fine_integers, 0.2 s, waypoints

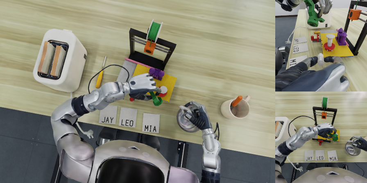R 223 -170 134, 22 93 -28, 97 -23 0, 12, tips -6 82 131, -3 108 130, -11 81 86, -26 81 86, -39 85 77. L 237 -38 189, -29 -60 -75, 66 -69 30, 13, tips 4 83 131, 2 111 132, 12 82 88, 27 82 88, 40 86 80. Camera 132 14 819, 17 1 -98, 19 -98 2
22345,-16998,13364,-16101,-12768,-12062,1153,-583,8216,13112,-322,10761,12996,-1145,8064,8636,-2635,8144,8576,-3928,8484,7670,23686,-3825,18948,24021,8223,-6809,1333,438,8288,13073,238,11083,13203,1171,8180,8808,2680,8204,8817,4013,8588,7951

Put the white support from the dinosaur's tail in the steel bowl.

19466,-22167,9434,-18790,-14557,-9672,0,-584,8215,13113,-322,10754,12994,-1146,8063,8639,-2635,8144,8576,-3928,8484,7669,20905,-4412,15070,26583,5962,-4908,0,413,8219,13108,240,11071,13199,1170,8180,8808,2681,8204,8820,4013,8588,7951
